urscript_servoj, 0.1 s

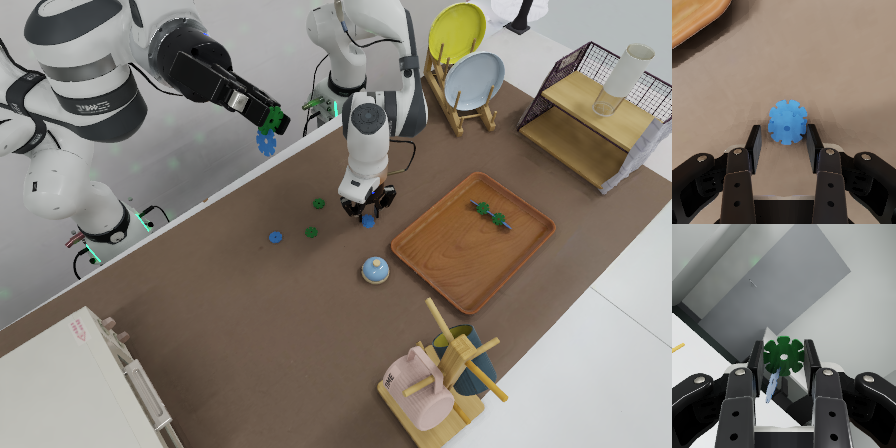R joints 56 -30 -24 -117 -108 147 47, 564 -204 635, 100 6 6, 0 -67 74, 32. L joints -30 10 -13 -130 8 140 -17, 431 110 15, 2 5 -100, -44 -89 -5, 43. Camera 877 -376 957, -42 36 -83, 65 76 -1
servoj([0.9730, -0.5186, -0.4166, -2.0398, -1.8834, 2.5599, 0.8200]) # right
rq_move(161) # right
servoj([-0.5225, 0.1780, -0.2341, -2.2668, 0.1461, 2.4399, -0.3035]) # left
rq_move(131) # left

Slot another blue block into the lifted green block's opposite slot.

rq_move(255) # right
servoj([-0.5228, 0.1951, -0.2332, -2.2565, 0.1491, 2.4481, -0.3057]) # left
rq_move(133) # left
